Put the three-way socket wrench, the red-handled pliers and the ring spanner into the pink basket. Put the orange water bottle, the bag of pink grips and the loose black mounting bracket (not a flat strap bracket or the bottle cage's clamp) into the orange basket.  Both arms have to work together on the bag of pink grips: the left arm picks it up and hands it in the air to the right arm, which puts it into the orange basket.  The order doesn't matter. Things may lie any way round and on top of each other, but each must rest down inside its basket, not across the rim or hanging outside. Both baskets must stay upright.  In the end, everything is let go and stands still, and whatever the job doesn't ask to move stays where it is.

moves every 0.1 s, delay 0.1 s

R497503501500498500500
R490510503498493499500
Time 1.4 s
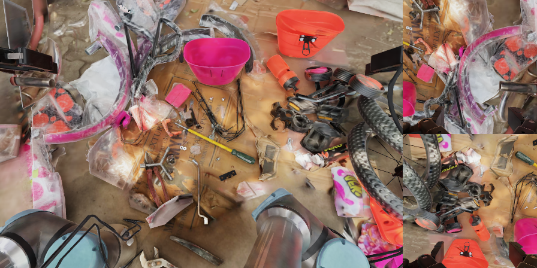C568 R593589318501589545400499505087 L410588325499587549400498502087

R477523506496484497500
R462537509494474495500
R445553510491463492500
R428567508490453490500
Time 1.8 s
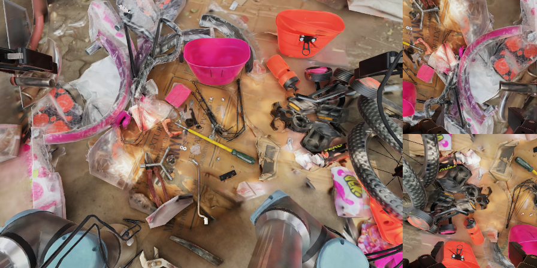C568 R587595320497591542400501490087 L410588325499587549400498502087

R413579502488444488500
R400588493488437486500
R420570491491450489500
R415574481491446488500
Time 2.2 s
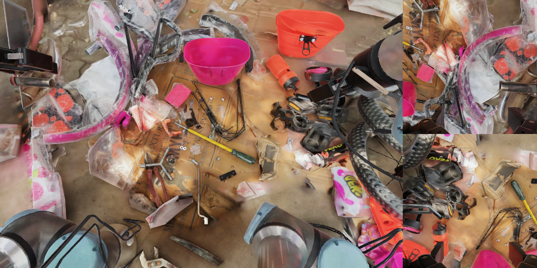C568 R566614320489595530416507446087 L410588325499587549400498502087

R411578470491442488500
R404586456490435486500
R424569462492448489500
R425571451492446488500
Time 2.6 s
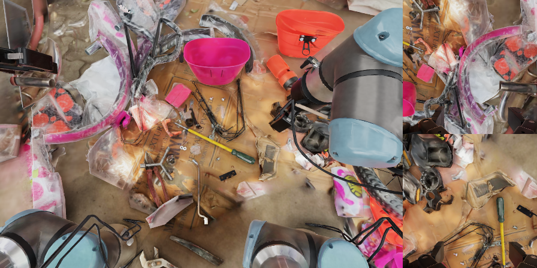C568 R544632314488598517451509413087 L410588325499587549400498502087

R430570443493445488500
R432571434493442488500
R438569430493442488500
R448562432494447489500
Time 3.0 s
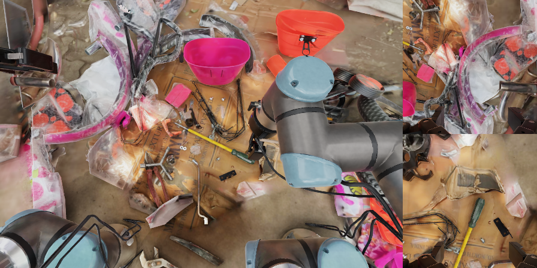C568 R528649300493600506495506400087 L410588325499587549400498502087

R461551440495455491500
R473538454497467493500
R484524469498478495500
R491514482499488497500
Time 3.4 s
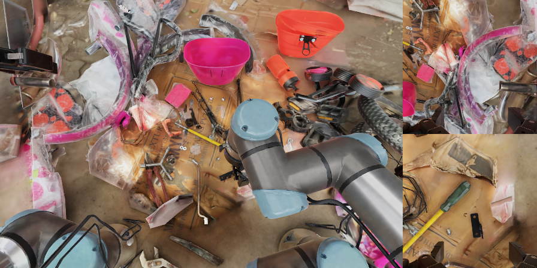C568 R518661286499600500532501405087 L410588325499587549400498502087

R496507491499494498500
R498504496500497499500
R499502498
hold
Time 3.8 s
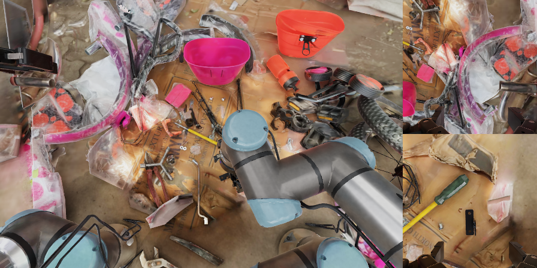C568 R517662285500600500535500406087 L410588325499587549400498502087

hold
hold
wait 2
R502506500500500500460
R503511501500500500460
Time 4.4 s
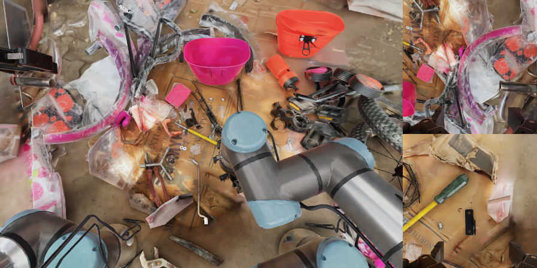C568 R517662284500600500536500407087 L410588325499587549400498502087

R504517501500500500460
R505521501
R505523501499500500460
R505519501499500500468
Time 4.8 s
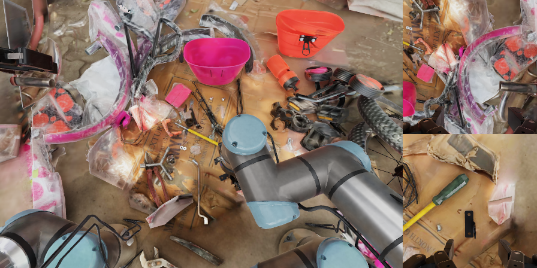C568 R518666284500600500536500407049 L410588325499587549400498502087

R504519501499500500483
R503520501500500500485
R503522501500500501489
R502523501
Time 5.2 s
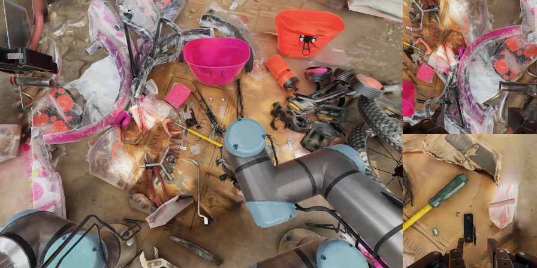C568 R519671285500600500536500407031 L410588325499587549400498502087

R502524501
R502520501
R502518500
R501516500
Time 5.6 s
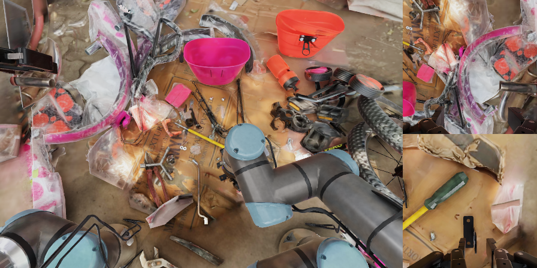C568 R519676285500600500536500407032 L410588325499587549400498502087

R501513500
R500512500
R500508500500500500468
R500506500500500500468
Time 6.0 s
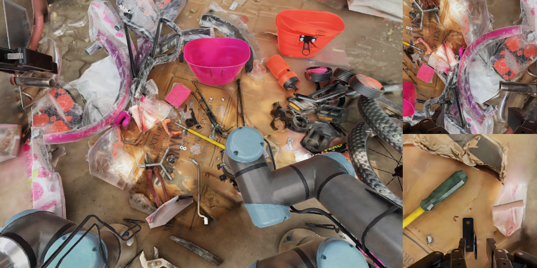C568 R520679285500600500536500407032 L410588325499587549400498502087

R500504500500500500468
R500502500
R500501500500500500477
R500501500500500500492
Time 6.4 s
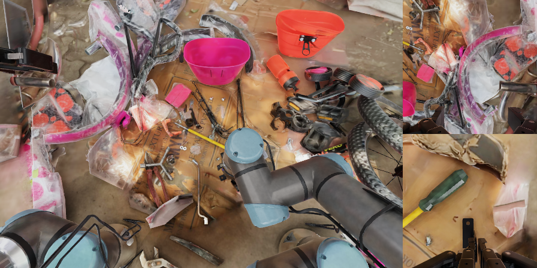C568 R520680285500600500536500407003 L410588325499587549400498502087

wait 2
R500491501
R501481501
R504464506499504500497
R507450513500508500497
